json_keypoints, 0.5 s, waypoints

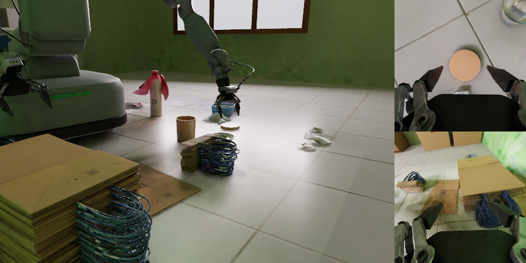R 294 -201 227, 79 14 -59, 15 -99 -3, 101. L 267 666 55, 41 -11 -91, -26 -97 0, 98. Camera 1167 -427 413, -69 66 -29, 69 72 0
{"right": {"points": [198.5, -217.5, 297.8, 284.8, -141.1, 228.5, 302.7, -261.1, 224.8]}, "left": {"points": [217.9, 679.2, 163.5, 251.2, 608.9, 54.7, 282.0, 723.1, 54.6]}}

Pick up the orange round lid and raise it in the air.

{"left": {"points": [221.6, 675.1, 117.3, 255.4, 604.3, 8.6, 286.0, 719.9, 8.6]}}
